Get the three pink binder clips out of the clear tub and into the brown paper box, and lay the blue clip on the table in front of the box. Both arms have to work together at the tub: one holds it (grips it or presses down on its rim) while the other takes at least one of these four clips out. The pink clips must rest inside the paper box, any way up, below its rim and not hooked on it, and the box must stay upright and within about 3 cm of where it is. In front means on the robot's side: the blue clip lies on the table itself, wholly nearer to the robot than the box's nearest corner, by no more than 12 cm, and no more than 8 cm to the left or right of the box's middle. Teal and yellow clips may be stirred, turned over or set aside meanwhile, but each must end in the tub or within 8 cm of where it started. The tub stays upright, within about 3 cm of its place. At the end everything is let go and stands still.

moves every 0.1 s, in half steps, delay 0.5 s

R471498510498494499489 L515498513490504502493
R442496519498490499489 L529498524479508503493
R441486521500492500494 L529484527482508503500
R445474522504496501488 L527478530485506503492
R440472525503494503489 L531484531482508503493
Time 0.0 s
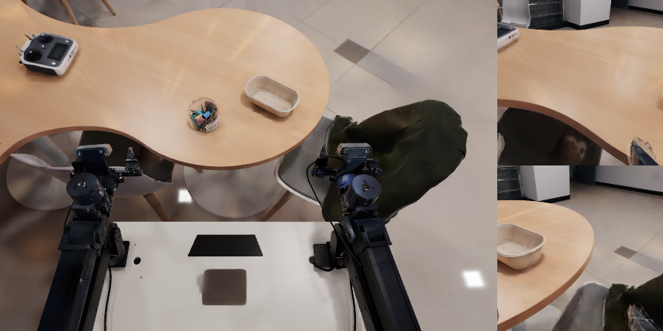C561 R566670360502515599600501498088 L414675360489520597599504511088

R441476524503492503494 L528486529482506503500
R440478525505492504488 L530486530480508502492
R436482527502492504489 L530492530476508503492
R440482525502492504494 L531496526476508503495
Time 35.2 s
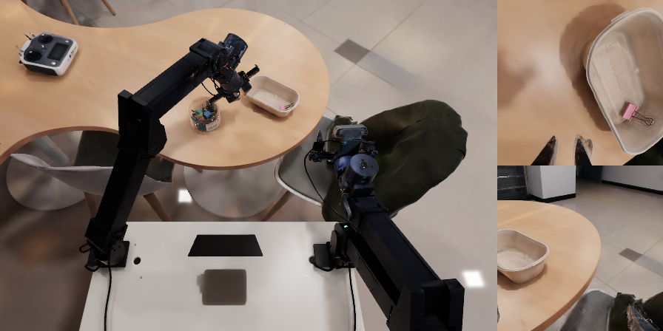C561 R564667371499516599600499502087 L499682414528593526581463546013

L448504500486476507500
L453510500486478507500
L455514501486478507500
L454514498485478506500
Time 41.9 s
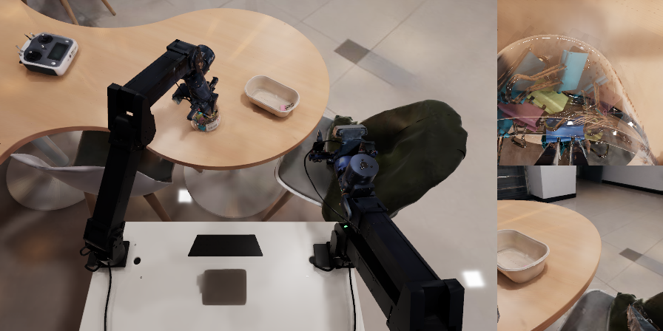C561 R564668371498516599600499502087 L475699409520598496546495589009

hold
hold
L498490499
L496480499
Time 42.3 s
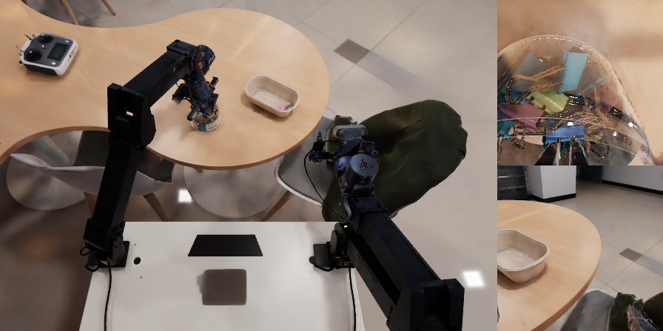C561 R564668371498516599600499502087 L475699409520598496546494589009

L496462499
L496452499
L494446495499502502500
L491448492497504503500
L492466491503520505500
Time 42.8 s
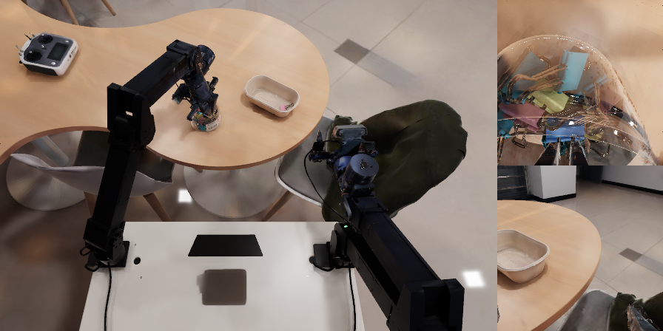C561 R564668371498516599600499502087 L475697409520598496546494589009

L492484491508534509500
L494490495512542510500
L494482498514544509500
L497480497515544507500
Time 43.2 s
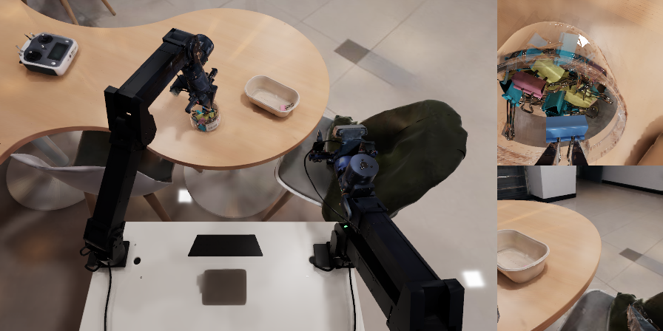C561 R564668371498516599600499502087 L475688409520598497547493588009

L494478498515544507500
L494478500518544507500
L494480500518544507500
L496482502518544507500
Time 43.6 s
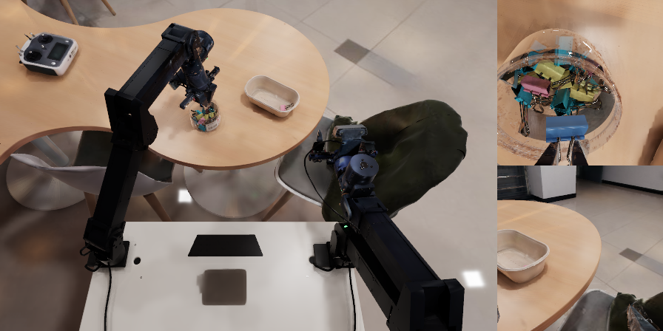C561 R564668371498516599600499502087 L474687408515599498565492576009

L496482502518544507500
L497484500516546509500
L496482502518546507500
L494482498518544507500
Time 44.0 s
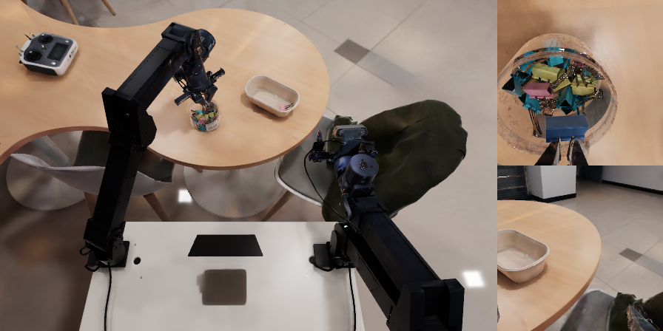C561 R564668371498516599600499502087 L473684407511599503584490553009

L490482497518544507500
L485482493518544507500
L482486487518544507500
L479488485518544507500
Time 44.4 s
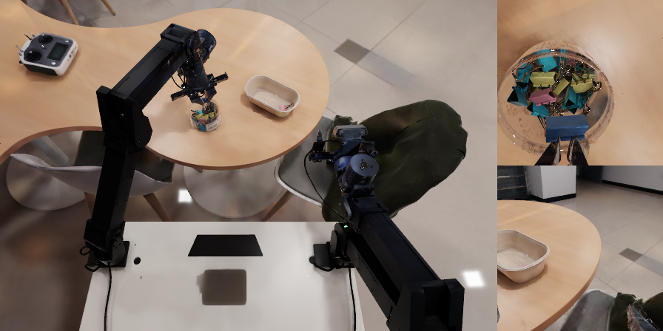C561 R564668371498516599600499502087 L473683406508599507595490530009

L478488486520546507500
L481488489519542505500
L484488491516536506500
L487490494515530504500
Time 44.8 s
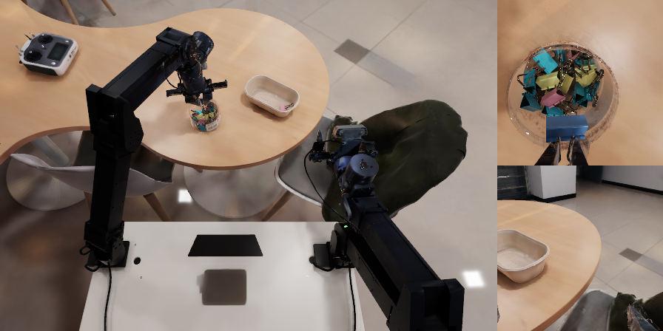C561 R564668371498516599600499502087 L470682402507599513600492504009

L492492501510518503500
L493490502509516502500
L490492499509516502500
L488492495510520503500
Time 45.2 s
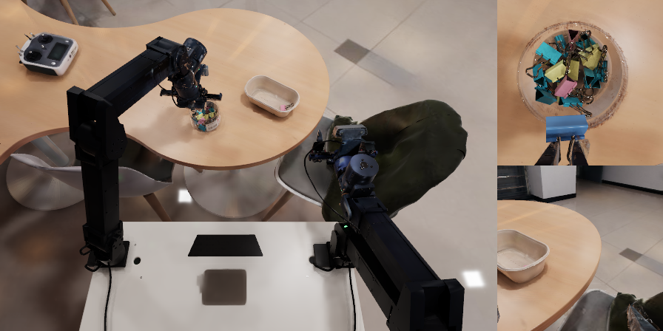C561 R564668371498516599600499502087 L467681398508598519597496478009

L490490497510520503500
L493490499509516502500
L496490505507508501500
L498492506
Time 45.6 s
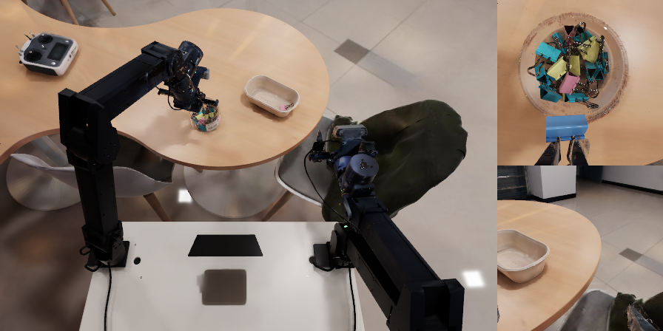C561 R564668371498516599600499502087 L465682396509597522594499465009

L499492507
L500492506
L500492506
L500492506
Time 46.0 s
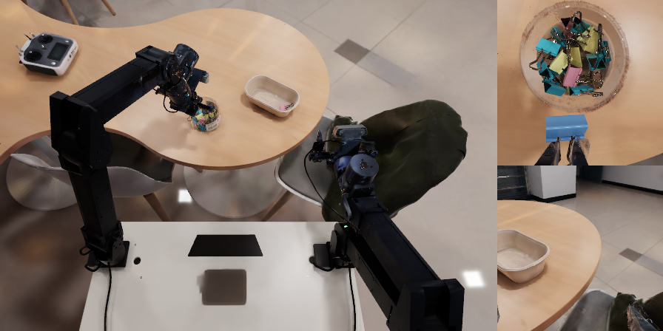C561 R564668371498516599600499502087 L463681394510597524591501458009

L500492506
L500492506
L500492506
L499492504
L499494504
L499494504
L499494504
L499494504
L499494504
L500494503
L499494504
L500494503
L500494503
L499494504
L499494504
L500494503
L500494503
L500494503
L500494503
L528494500500500497500
L559496498498498496500
L576500493497496495500
L578508488494496495500
L574506489494494495500
L573504491494494495500
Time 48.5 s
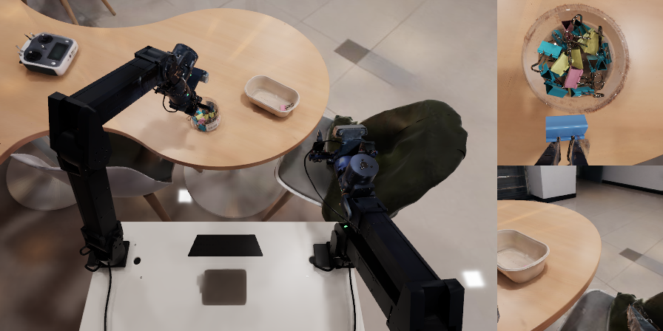C561 R564668371498516599600499502087 L464680395510596526591502458009

L571506490494492495500
L574510489494492495500
L574512489494494495500
L571518490495494496500
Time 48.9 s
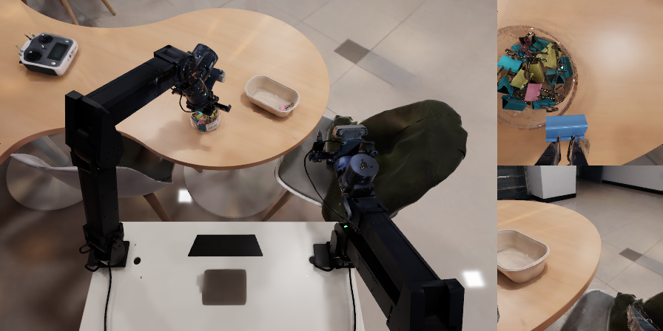C561 R564668371498516599600499502087 L479680394513596525591498458009

L571524490495494496500
L570526491495494496500
L567532491494494498500
L566538493494494498500
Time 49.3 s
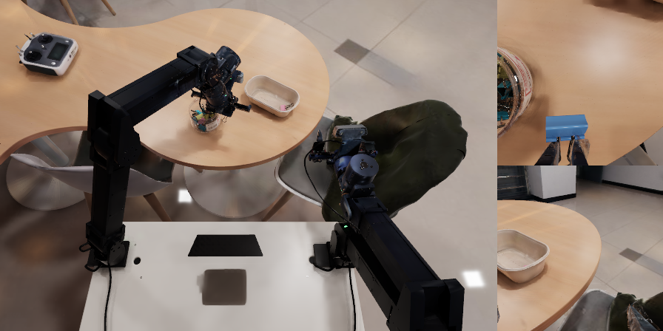C561 R564668371498516599600499502087 L493681393516596523592494461009

L563540490496496499500
L562544489497496497500
L562546492497496497500
L558544496498496496500
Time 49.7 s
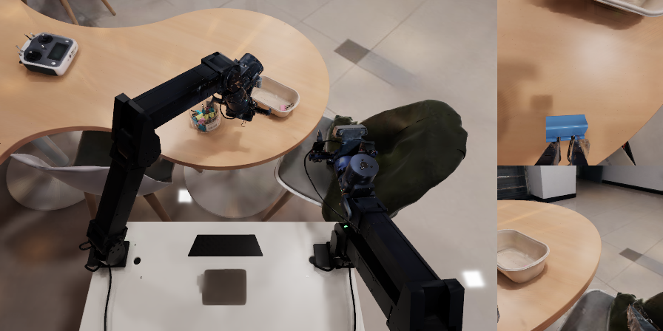C561 R564668371498516599600499502087 L507685391518596522593491463009

L534554497
L514562499
L506554502
L505538504
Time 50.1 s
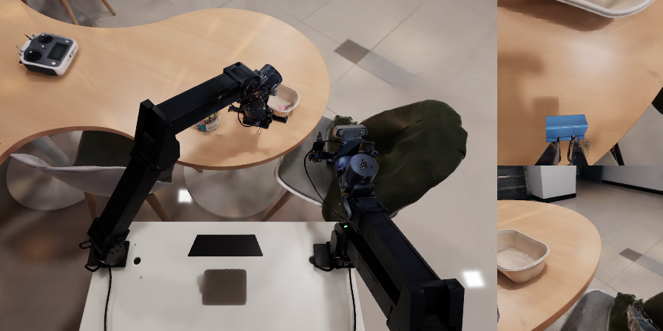C561 R564668371498516599600499502087 L519692389519596520593489465009

L503520505
L502512504
L500506503500498500514
L499506502499498502511
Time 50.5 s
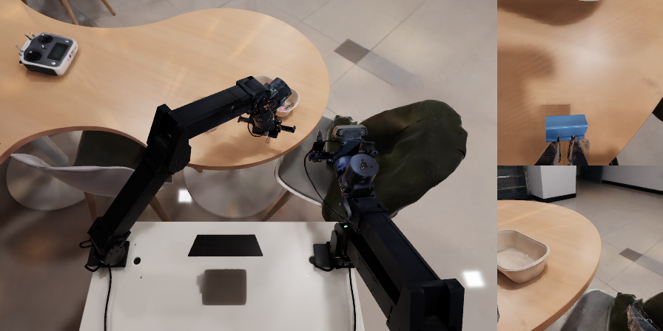C561 R564668371498516599600499502087 L523703388520596519593488465009

L499506502499498502507
L499506502
L498506499
L498506499
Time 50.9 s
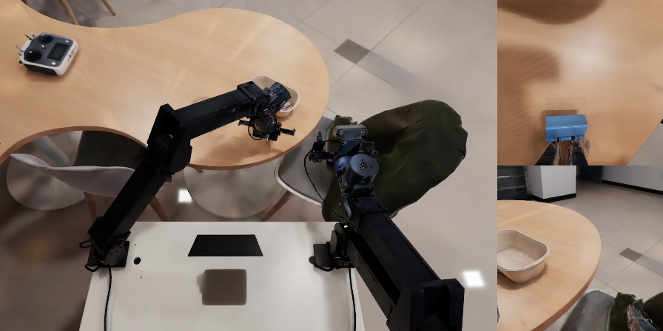C561 R564668371498516599600499502087 L524704388521596520593487465012

L493480502
L489456504
L478434508
L465428510
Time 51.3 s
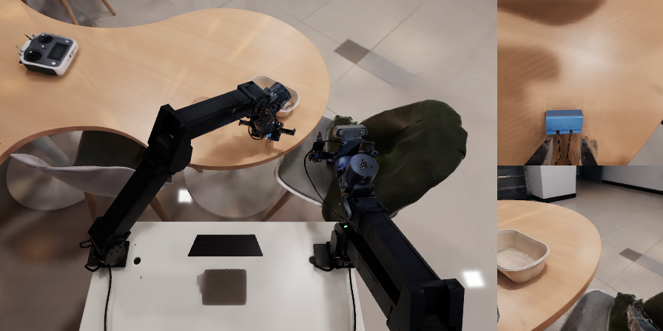C561 R564668371498516599600499502087 L524704389521596520593487465019

L436422520496498502500
L416422526493498502500
L410442526490498505500
L418462523492500506500
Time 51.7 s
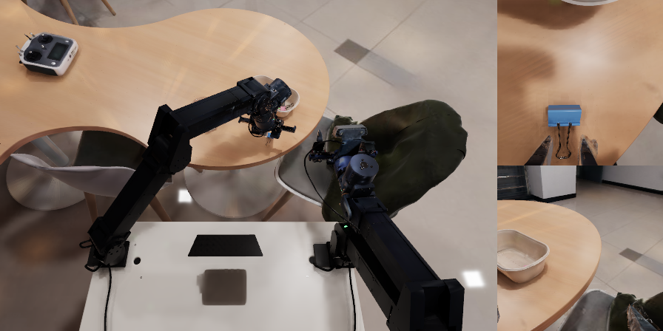C561 R564668371498516599600499502087 L523698389520596519593488466019

L426474516492500506500
L455482507495502503500
L453486510494502500500
L442494516494500500500
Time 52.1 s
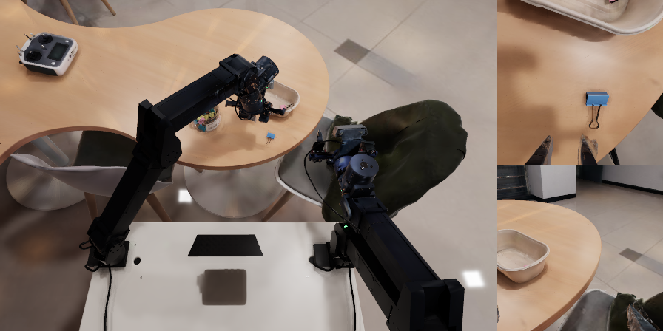C561 R564668371498516599600499502087 L507684396518597518595488470019

L429496519492500504500
L443498518495498503500
L448498512495500503496
L442500514493500502500
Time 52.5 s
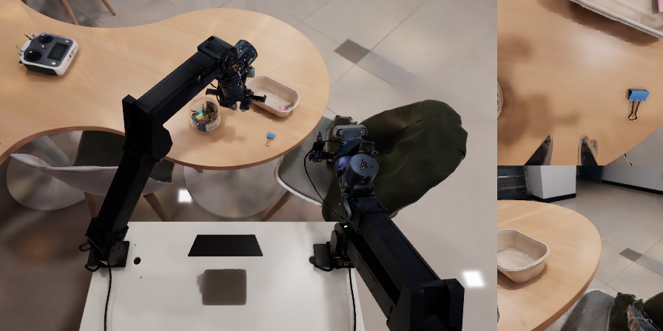C561 R564668371498516599600499502087 L499682398515598515595490470019

L435498516492500504500
L443498515495500503500
L458510509495500503500
L471522504493502502500
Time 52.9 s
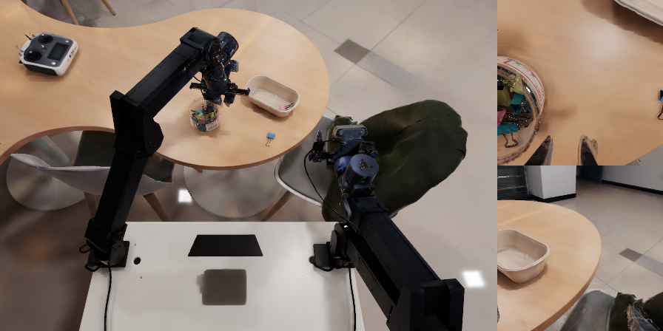C561 R564668371498516599600499502087 L487682403513598512596491472018

L472524505493500502500
L475520508
L479518506
L486516504496502502500
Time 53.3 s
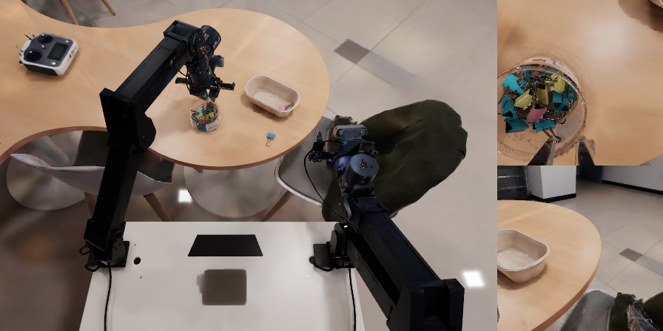C561 R564668371498516599600499502087 L476681406511599509596492474016

L489512504
L489512501
L486514501
L487510502497498500500
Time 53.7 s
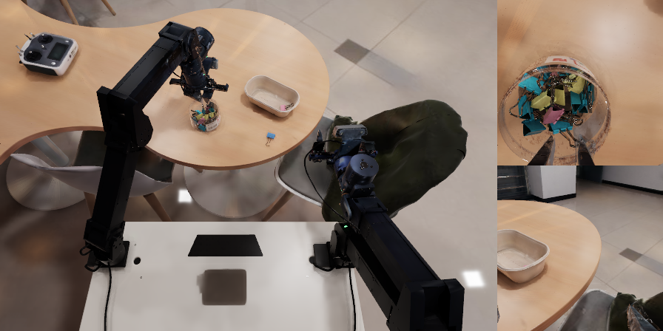C561 R564668371498516599600499502087 L471684407509599507596493474016

L493504502
L497504500
L501504498
L501504498
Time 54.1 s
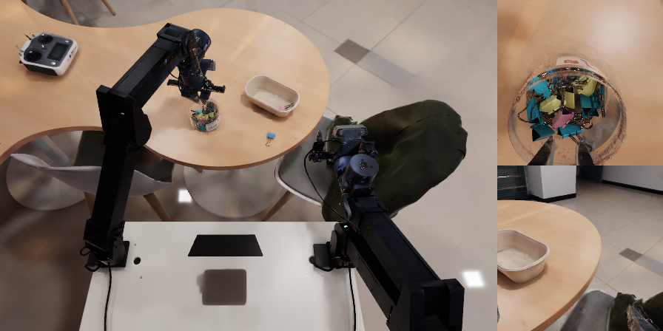C561 R564668371498516599600499502087 L469686408509599506596493474016

L500504497
L500504497
L501504498
L501504498
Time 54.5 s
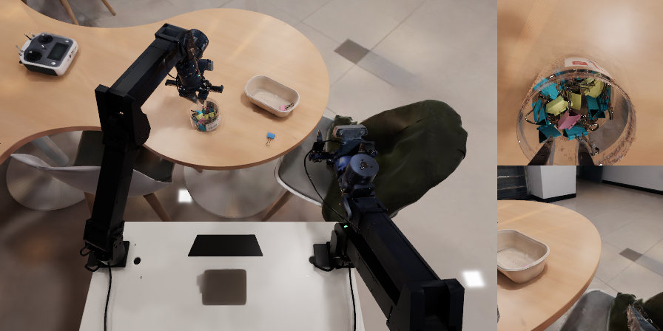C561 R564668371498516599600499502087 L468686408509599506596493474016

L501504498
L501504498
L501504498
L501504498
L501504498
L501504498
L501504498
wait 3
L500516500507500498500
L503532500515500494500
L506532508524498494500
L511524517531498492500
L509520521524498494500
L509516518517498496500
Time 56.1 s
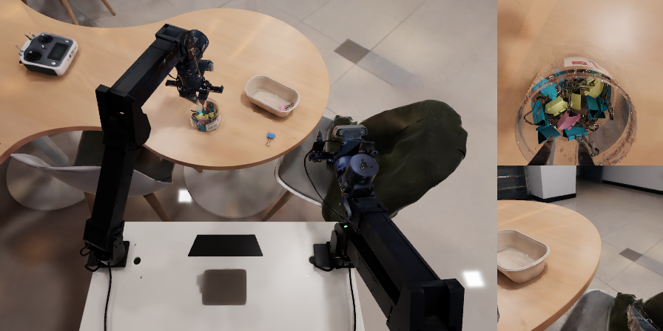C561 R564668371498516599600499502087 L468689407509600505596493474016

L506512515510498498500
L502510513506498500500
L501508508
L500510506
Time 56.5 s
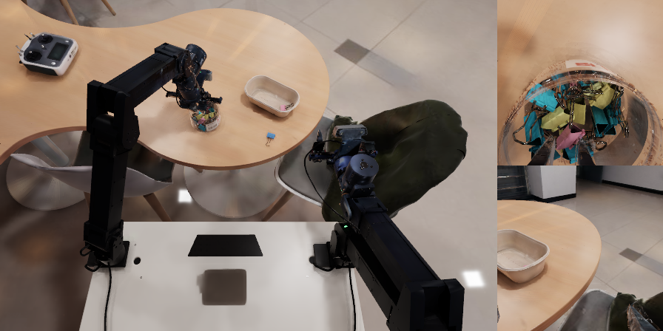C561 R564668371498516599600499502087 L468697408513598517596492474016

L499506504
L497504503
L499502502502498501494
L499502502502498501494
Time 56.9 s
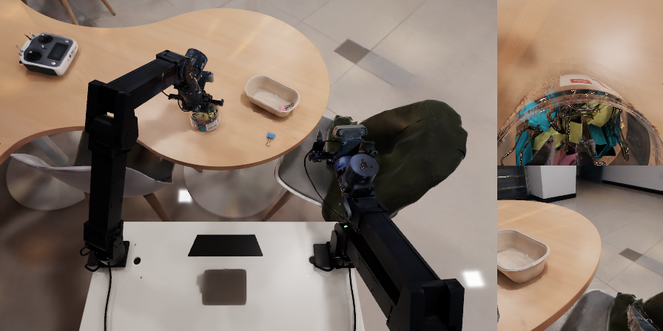C561 R564668371498516599600499502087 L469698409514597519596492474016

L497502503502500501492
L499502502502500501494
L499502502502500501495
hold
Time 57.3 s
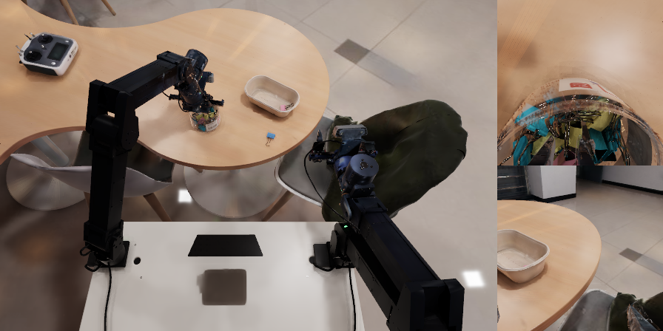C561 R564668371498516599600499502087 L469699409514597519596492475014

hold
hold
L499502502502500501504
L497490500
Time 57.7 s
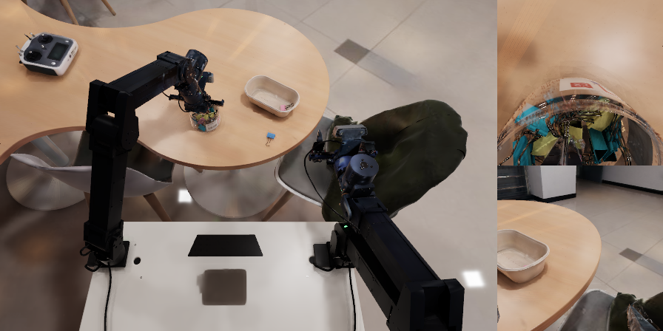C561 R564668371498516599600499502087 L469699409514597519596492475002

L497480497
L498464493
L498450493
L501438493
L501434490
